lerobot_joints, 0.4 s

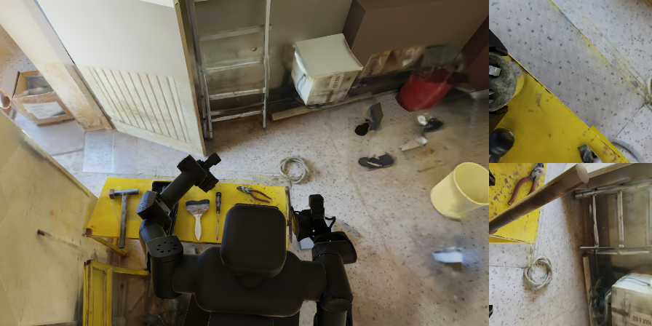R joints 28 -10 -11 -162 -19 81 1, 352 -227 242, 79 13 -60, 16 -99 0, 105. L joints -45 32 -56 -72 19 63 -38, 534 228 47, 18 -23 -96, -72 -69 3, 52. Camera -122 15 1332, 53 2 -85, 6 -100 1
{"right_j1.pos": 27.8, "right_j2.pos": -9.6, "right_j3.pos": -10.7, "right_j4.pos": -161.6, "right_j5.pos": -19.5, "right_j6.pos": 81.0, "right_j7.pos": 0.6, "right_grip.pos": 100, "left_j1.pos": -45.1, "left_j2.pos": 31.9, "left_j3.pos": -56.5, "left_j4.pos": -71.7, "left_j5.pos": 18.8, "left_j6.pos": 63.5, "left_j7.pos": -38.0, "left_grip.pos": 50}

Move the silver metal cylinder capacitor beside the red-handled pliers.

{"right_j1.pos": 27.8, "right_j2.pos": -9.6, "right_j3.pos": -10.7, "right_j4.pos": -161.6, "right_j5.pos": -19.5, "right_j6.pos": 81.0, "right_j7.pos": 0.6, "right_grip.pos": 100, "left_j1.pos": -46.7, "left_j2.pos": 35.6, "left_j3.pos": -56.5, "left_j4.pos": -81.9, "left_j5.pos": 20.3, "left_j6.pos": 70.4, "left_j7.pos": -39.7, "left_grip.pos": 34}
